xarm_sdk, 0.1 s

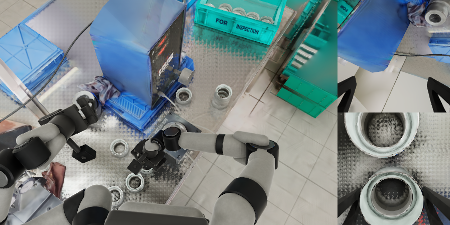R 265 82 23, -28 17 -95, 53 85 0, 78. L 281 238 446, 78 -4 -62, -29 86 -42, 89. Camera -38 -20 1115, 44 3 -90, 7 -100 1
right.set_servo_cartesian([265.3, 82.2, 22.9, 179.9, -19.1, 148.2])
right.set_gripper_position(737)
left.set_servo_cartesian([280.8, 238.4, 445.9, -146.1, 41.5, -137.5])
left.set_gripper_position(838)

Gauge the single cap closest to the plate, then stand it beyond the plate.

right.set_servo_cartesian([264.0, 83.0, 42.5, 179.9, -19.1, 148.1])
right.set_gripper_position(790)
